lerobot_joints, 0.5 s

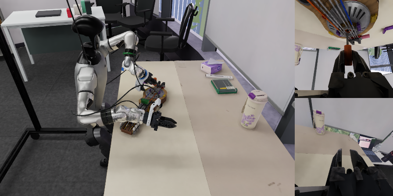R joints -9 -64 -5 -9 50 22 -15, 376 -322 166, 97 -16 -16, -12 -96 25, 21. L joints -123 23 -122 -27 2 62 -65, 314 72 123, 60 40 -69, -56 83 0, 18. Camera 257 -963 768, 1 81 -59, 100 -2 0
{"right_j1.pos": -9.4, "right_j2.pos": -64.0, "right_j3.pos": -5.0, "right_j4.pos": -9.3, "right_j5.pos": 49.9, "right_j6.pos": 21.8, "right_j7.pos": -14.7, "right_grip.pos": 25, "left_j1.pos": -123.0, "left_j2.pos": 23.4, "left_j3.pos": -122.0, "left_j4.pos": -27.4, "left_j5.pos": 2.4, "left_j6.pos": 62.5, "left_j7.pos": -65.0, "left_grip.pos": 22}

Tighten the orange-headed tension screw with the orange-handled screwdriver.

{"right_j1.pos": -9.4, "right_j2.pos": -64.0, "right_j3.pos": -5.0, "right_j4.pos": -9.3, "right_j5.pos": 49.9, "right_j6.pos": 21.8, "right_j7.pos": -14.7, "right_grip.pos": 25, "left_j1.pos": -122.2, "left_j2.pos": 23.2, "left_j3.pos": -122.5, "left_j4.pos": -27.6, "left_j5.pos": 3.0, "left_j6.pos": 62.8, "left_j7.pos": -64.8, "left_grip.pos": 3}
